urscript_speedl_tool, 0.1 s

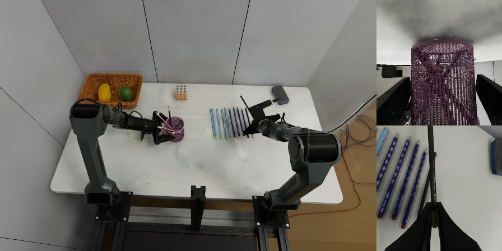R 293 841 545, 3 76 65, 89 -31 32, 6. L -91 863 521, 86 49 11, -13 2 99, 84. Camera 916, -1 85 53, 100 1 0

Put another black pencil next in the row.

speedl(in_tool([-0.071, 0.007, 0.071, 0.19, -0.44, 0.71]), a=5) # right
rq_move(255) # right
speedl(in_tool([0.000, 0.000, 0.000, 0.00, 0.00, 0.00]), a=5) # left
rq_move(56) # left
